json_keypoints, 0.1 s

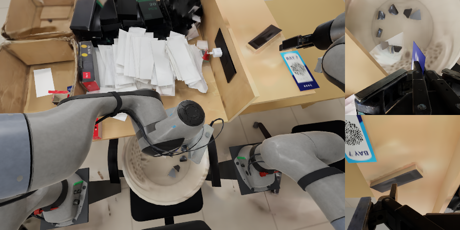R 349 -507 395, 48 -1 -87, -1 100 -2, 88. L 102 -54 149, -4 8 -100, -82 57 7, 2. Camera -12 0 852, 33 -9 -94, -15 -99 5
{"right": {"points": [290.6, -505.5, 500.1, 349.0, -561.1, 396.2, 348.3, -453.2, 394.1]}, "left": {"points": [106.8, -62.7, 268.5, 93.2, -47.2, 149.7, 111.4, -59.9, 148.1]}}

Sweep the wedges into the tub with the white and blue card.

{"left": {"points": [106.5, -72.8, 263.0, 90.9, -46.7, 146.5, 104.8, -61.2, 143.1]}}
